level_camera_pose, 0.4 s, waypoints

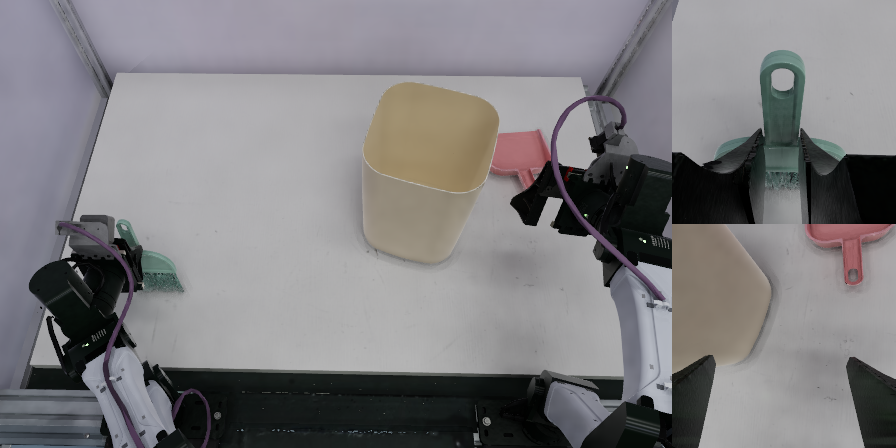R 333 754 474, -20 53 82, 95 30 4, 96. L -357 822 432, 3 24 97, 100 -3 -3, 25. Camera 956, -1 87 50, 100 1 0
R583688368480553582595530504096 L411706358503524597600497497025

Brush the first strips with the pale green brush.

R583688368479553582595530504096 L411702347504527596600495497000
